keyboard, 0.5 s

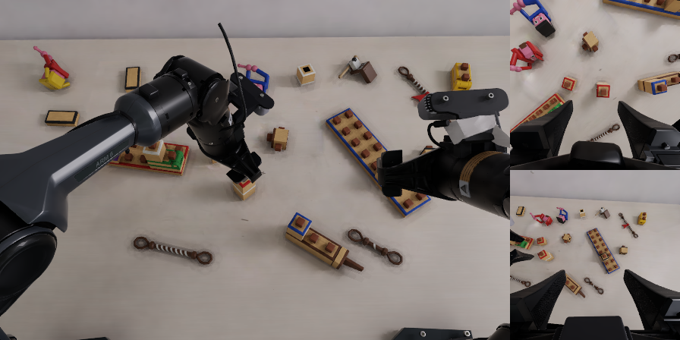R 223 449 251, -5 80 59, 100 0 9, 100. L -41 572 329, 12 98 14, 66 2 -75, 78. Camera 698, 0 88 47, 100 0 0

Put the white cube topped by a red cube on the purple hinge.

L> d3 f47 s6 k1 e1 j1
